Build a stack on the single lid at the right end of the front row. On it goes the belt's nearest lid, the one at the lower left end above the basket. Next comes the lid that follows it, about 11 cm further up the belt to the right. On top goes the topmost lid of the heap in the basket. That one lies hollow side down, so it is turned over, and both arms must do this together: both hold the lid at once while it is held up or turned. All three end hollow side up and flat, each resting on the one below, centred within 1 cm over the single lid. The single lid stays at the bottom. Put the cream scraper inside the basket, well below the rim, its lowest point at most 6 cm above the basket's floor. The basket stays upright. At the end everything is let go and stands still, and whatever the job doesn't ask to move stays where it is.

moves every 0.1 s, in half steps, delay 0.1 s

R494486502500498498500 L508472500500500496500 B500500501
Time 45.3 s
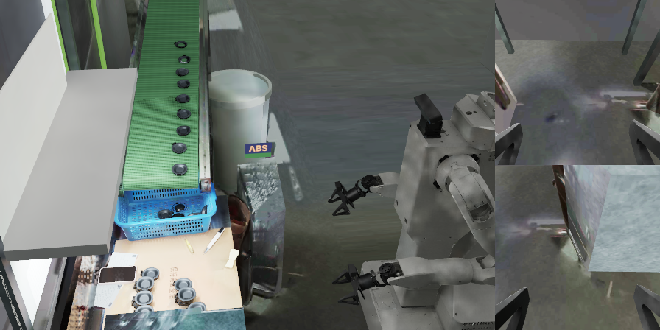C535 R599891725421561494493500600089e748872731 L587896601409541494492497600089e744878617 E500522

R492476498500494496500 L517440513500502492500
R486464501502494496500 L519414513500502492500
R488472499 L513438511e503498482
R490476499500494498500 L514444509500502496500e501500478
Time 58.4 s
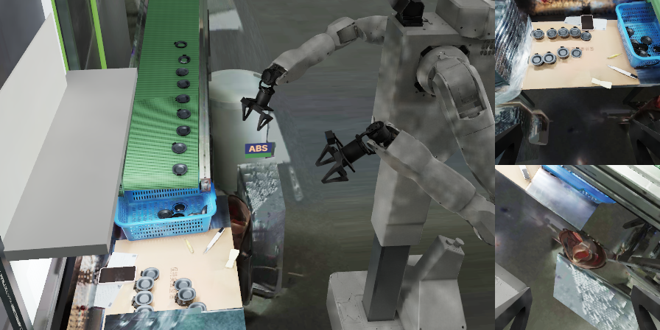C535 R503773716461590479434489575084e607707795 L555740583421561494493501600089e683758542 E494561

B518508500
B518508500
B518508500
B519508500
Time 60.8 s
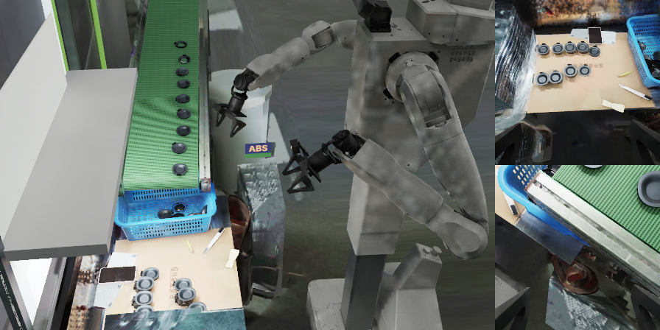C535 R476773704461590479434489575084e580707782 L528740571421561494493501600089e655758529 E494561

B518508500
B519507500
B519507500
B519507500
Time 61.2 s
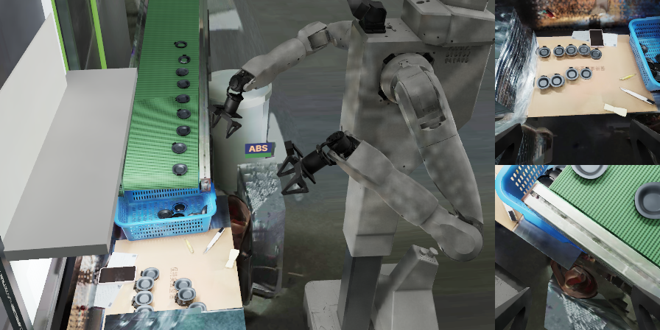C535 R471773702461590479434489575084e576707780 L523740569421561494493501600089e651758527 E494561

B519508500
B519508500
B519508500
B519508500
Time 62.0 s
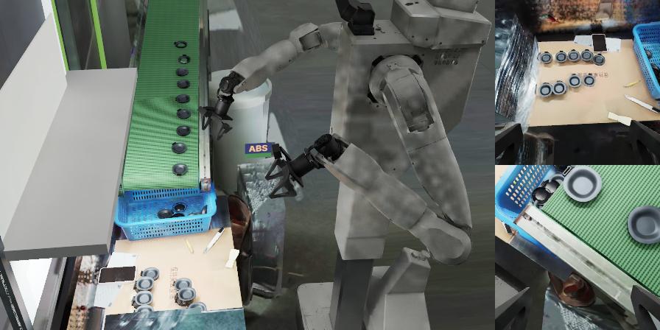C535 R462773697461590479434489575084e566707776 L514740565421561494493501600089e641758523 E494561

B519508500
B519508500
B519508500
B519508500
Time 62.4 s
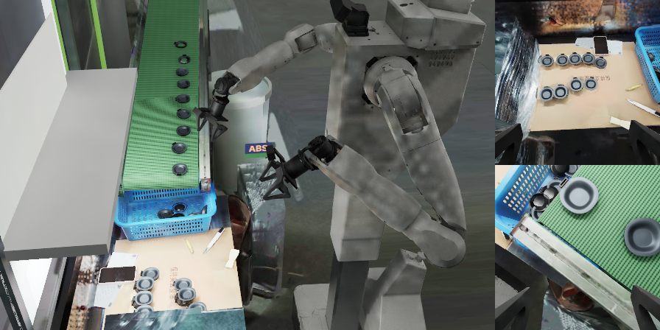C535 R457773695461590479434489575084e562707774 L510740563421561494493501600089e637758521 E494561

B519508500
B519508500
B519508500
B518507500
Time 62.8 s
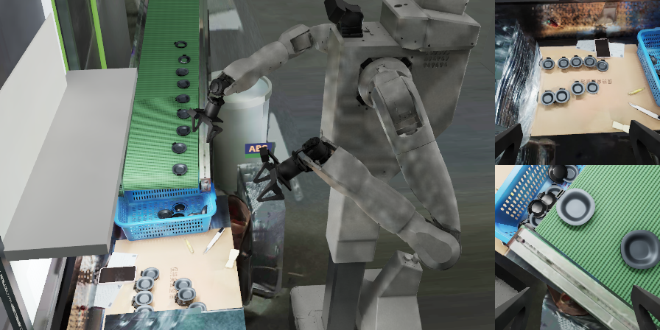C535 R453773693461590479434489575084e557707772 L505740560421561494493501600089e632758519 E494561

B518507500
B518507500
B519508500
B519508500
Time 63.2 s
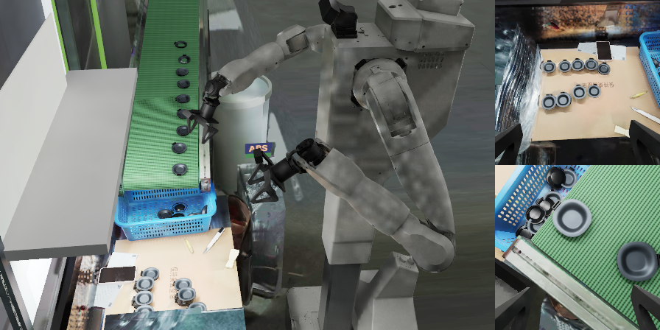C535 R448773691461590479434489575084e553707770 L501740559421561494493501600089e628758517 E494561

B519508500
B519508500
B519508500
B519508500
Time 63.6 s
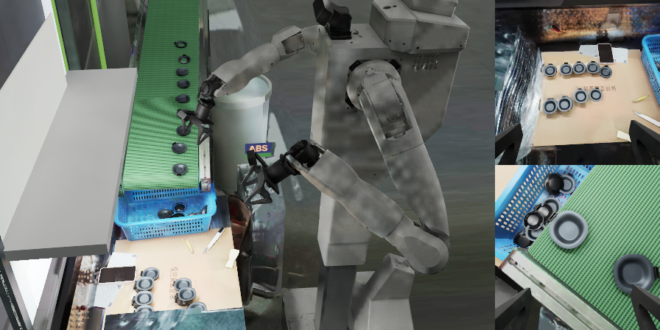C535 R444773689461590479434489575084e548707768 L496740556421561494493501600089e623758515 E494561

B519508500
B514506500
B510504500
B505502500
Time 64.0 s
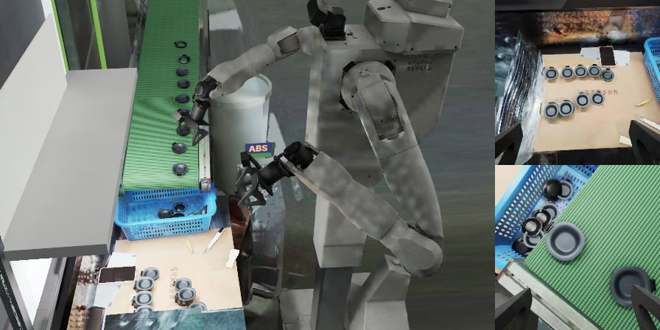C535 R440773687461590479434489575084e544707766 L492740555421561494493501600089e619758513 E494561

hold
hold
hold
R493524488500496500500
R487550475500494500500
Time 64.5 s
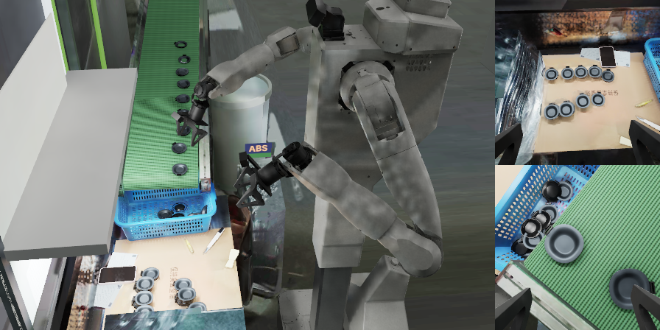C535 R439774687460589479434488574084e543708765 L492740554421561494493501600089e619758513 E494561

R488556466500492500500
R492554460498492498500
R488544466498494500500e469508479
R485542477500496500500e469500483
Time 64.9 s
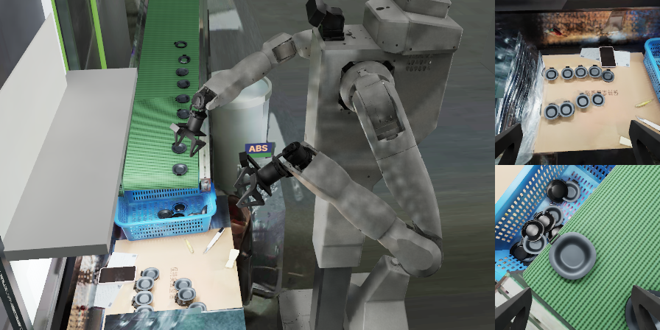C535 R438787682463590477430489571084e539713761 L492740555421561494493501600089e619758513 E494561

R485526479500496500500
R471502483498498506500
R480506491
R492514494
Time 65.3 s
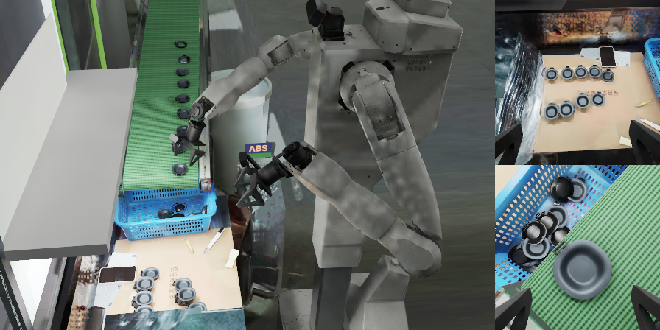C535 R435792679462590477429489570084e535714759 L492740555421561494493501600089e619758513 E494561

R494514494e484490495
R496514492e482486495
R490504494
R476490495
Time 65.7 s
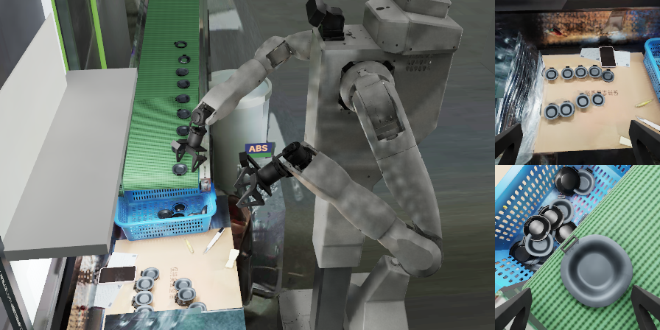C535 R437798678465591476428490569084e534714758 L492740555421561494493501600089e619758513 E494561

R482498495498498502500
R492502496
R496496498
R496494498
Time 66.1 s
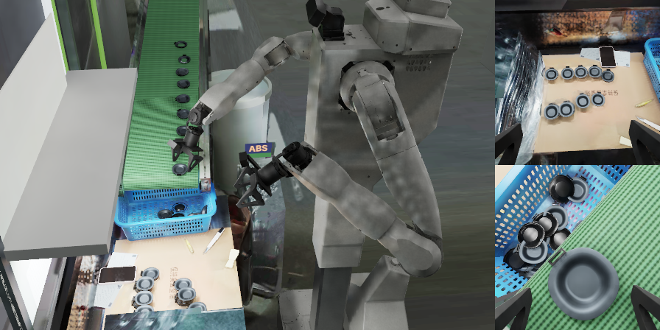C535 R434798678463590476429489569084e532714757 L492740555421561494493501600089e619758513 E494561

R496494498
R498494498
R498494498
R498494498
R498496500
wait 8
R500496498
R500496500
hold
hold
hold
R500496500
hold
hold
hold
R496500498
R492504496502502500500
R490504492
R492506490
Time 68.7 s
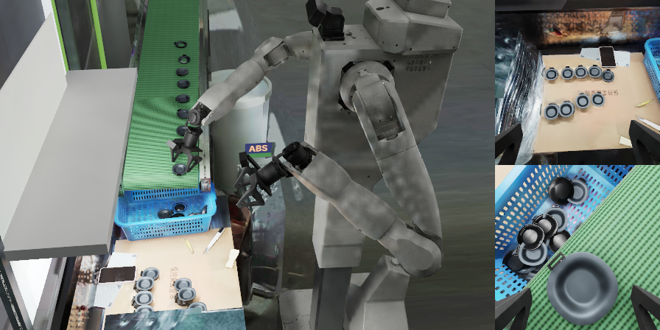C535 R433798677463590476429489569084e531714756 L492740555421561494493501600089e619758513 E494561

R494508494e484488495
R494510498e484484497
R490500498
R488496501
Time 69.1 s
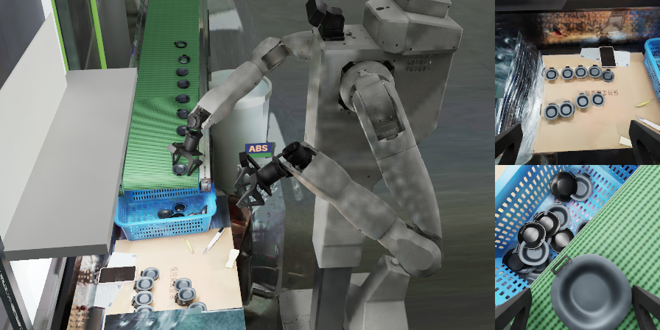C535 R433801676464590476428489569084e530714755 L492740555421561494493501600089e619758513 E494561

R496500500
R498502500
R500502498
R500502498e490484500
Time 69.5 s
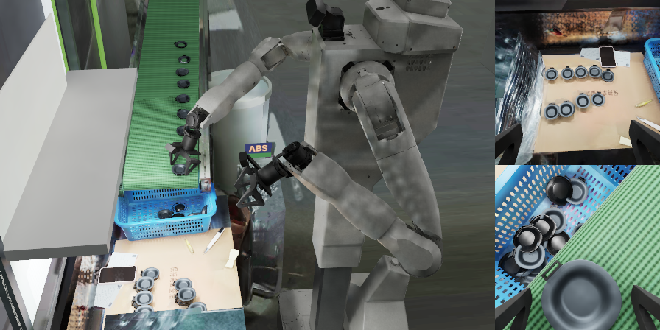C535 R432801677463590476429489569084e529713755 L492740555421561494493501600089e619758513 E494561

R502504498e488480501
R500500500 B500500500
R500500500500500500500
R490488502
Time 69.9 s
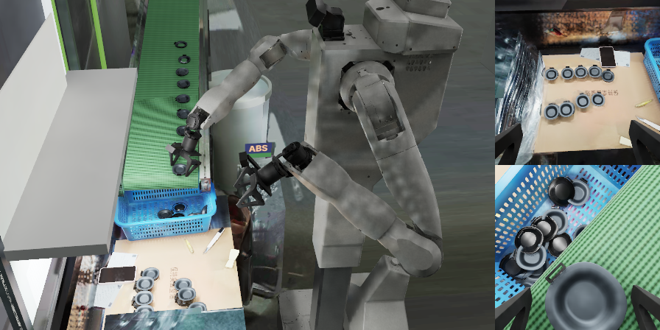C535 R432801676463590476428489569084e528712755 L492740555421561494493501600089e619758513 E494561

R496494502
R498496502
R498498502500500500495
R500500502500500500495
R500500502500500500490
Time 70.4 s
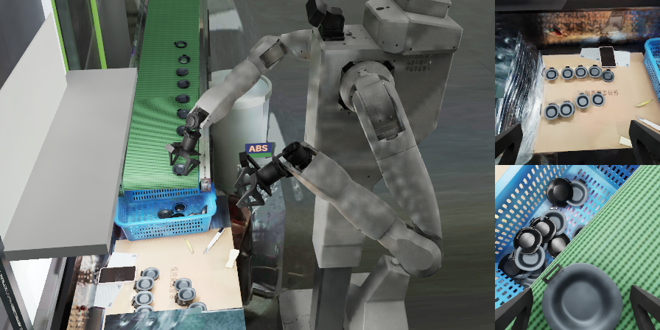C535 R431801676463590476429489569079e528712755 L492740555421561494493501600089e619758513 E494561

R500498500500500500490
R500498500500500500490
R500498500500500500490
R500498500500500500490
